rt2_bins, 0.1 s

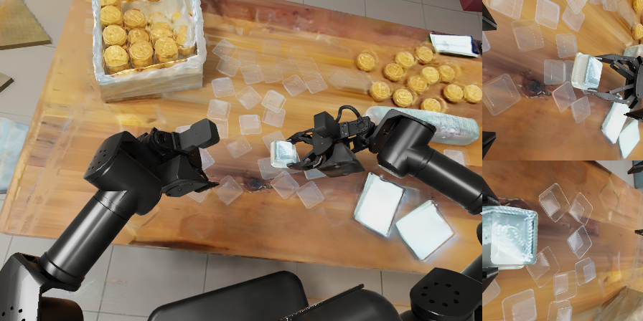R 445 -258 109, 28 65 -71, 92 -40 0, 62. L 472 -39 156, -12 -70 -71, -99 17 0, 98. Camera 204 145 990, 28 -28 -92, -39 -91 16

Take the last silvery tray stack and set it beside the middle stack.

0 128 116 127 129 128 118 204 128 127 128 128 128 128 16
